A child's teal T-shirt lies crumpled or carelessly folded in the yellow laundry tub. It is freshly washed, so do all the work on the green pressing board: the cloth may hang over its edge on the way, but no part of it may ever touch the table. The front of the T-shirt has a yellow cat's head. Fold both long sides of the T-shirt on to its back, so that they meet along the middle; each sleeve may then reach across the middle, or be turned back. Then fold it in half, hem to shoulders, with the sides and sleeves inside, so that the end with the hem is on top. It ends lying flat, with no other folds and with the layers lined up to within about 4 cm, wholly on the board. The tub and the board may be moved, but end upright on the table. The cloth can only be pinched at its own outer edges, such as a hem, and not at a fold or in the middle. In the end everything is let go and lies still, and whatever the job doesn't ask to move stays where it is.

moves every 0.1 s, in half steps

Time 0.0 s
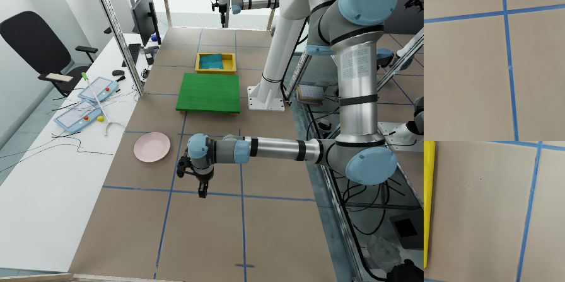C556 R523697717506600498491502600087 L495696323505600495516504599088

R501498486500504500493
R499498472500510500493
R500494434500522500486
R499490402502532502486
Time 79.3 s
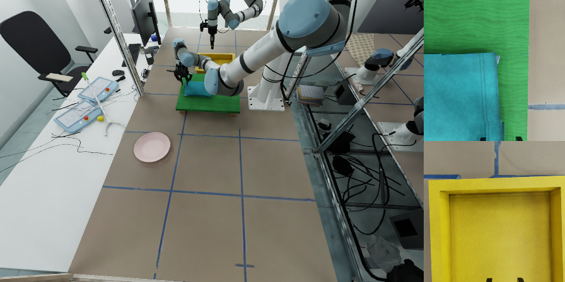C556 R499704635500600500505500600030 L447725538500600500400500505035

hold
hold
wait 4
L500490500500500500490
L500480500500500500490
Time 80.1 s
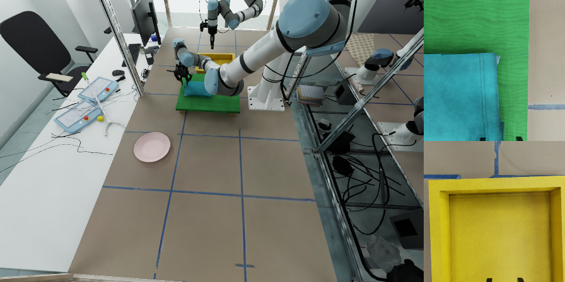C556 R499704635500600500505500600030 L447725538500600500400500505035

L504456496
L505434491500500500514
L513418465502500500506
L518408440504500500510
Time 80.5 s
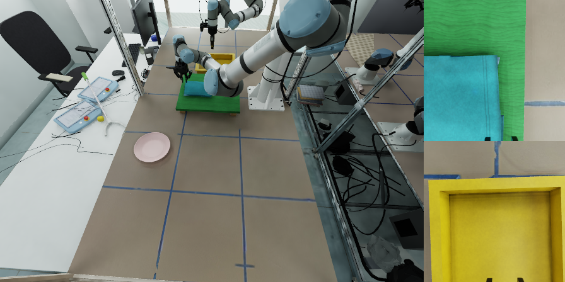C556 R499704635500600500505500600030 L447719537500600500400500505025

L531408403508500499510
L542412373512500499500
L550418349514500499495
L556420332516500498500
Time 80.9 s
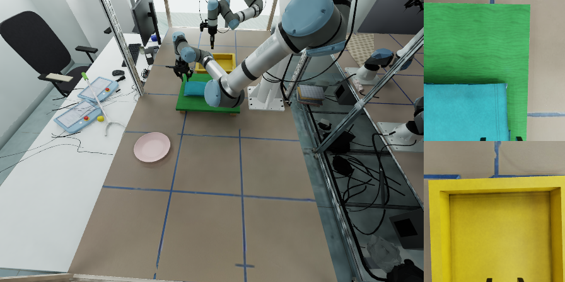C556 R499704635500600500505500600030 L451708526500600504400500505035

L561422323518500498500
L563424317518500500500
L560430327516500500500
L557434340516500500500
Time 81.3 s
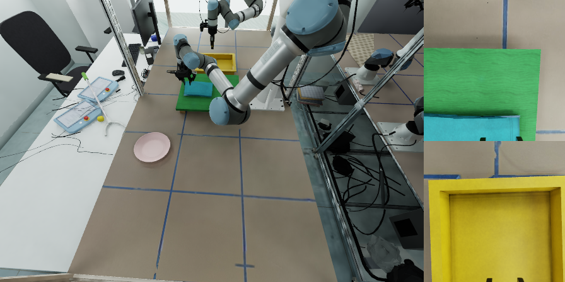C556 R499704635500600500505500600030 L458698502500599512400500505035

L546448371512500499500
L536458398510500499500
L524472433506500499500
L516484460
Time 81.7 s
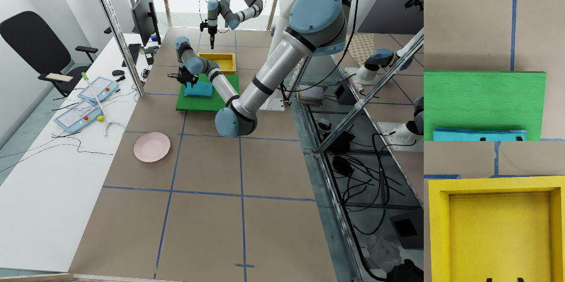C556 R499704635500600500505500600030 L463693489500599517400500504035

L510492477
L505496489
L503498494
L502500496
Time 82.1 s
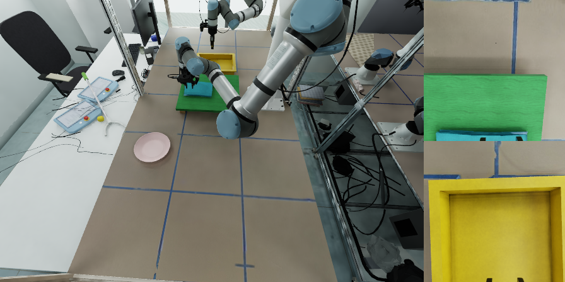C556 R499704635500600500505500600030 L464692488500599517400500504035

hold
hold
hold
hold
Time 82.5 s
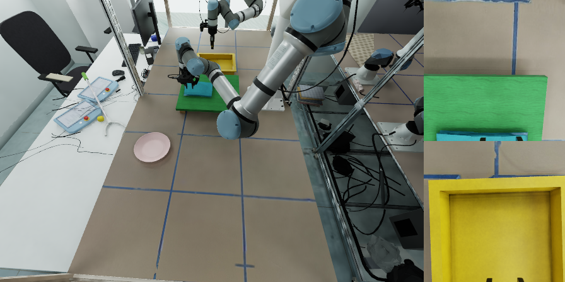C556 R499704635500600500505500600030 L464692487500599517400500504035

hold
hold
hold
hold
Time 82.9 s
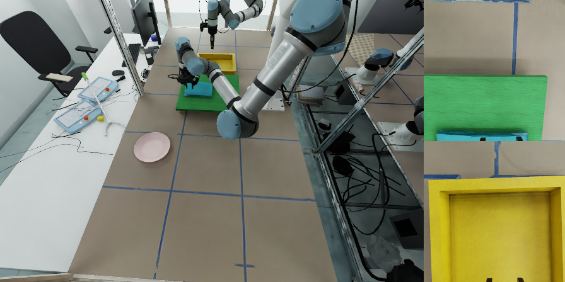C556 R499704635500600500505500600030 L464692487500599517400500504035

hold
hold
hold
hold
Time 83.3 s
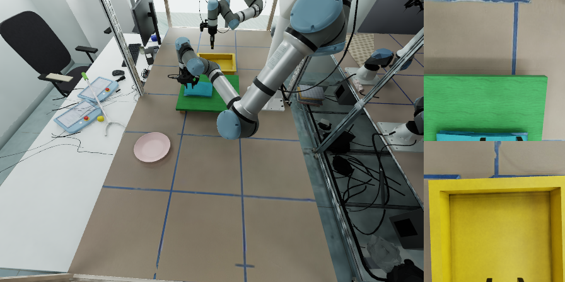C556 R499704635500600500505500600030 L464692487500599517400500504035

hold
hold
hold
hold
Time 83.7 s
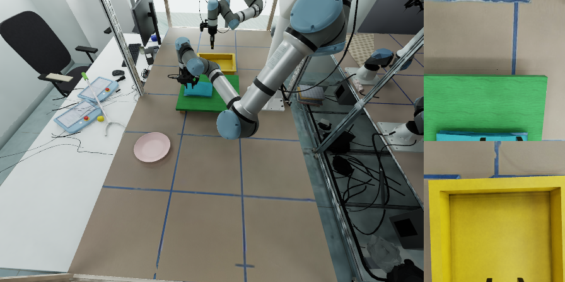C556 R499704635500600500505500600030 L464692487500599517400500504035

done
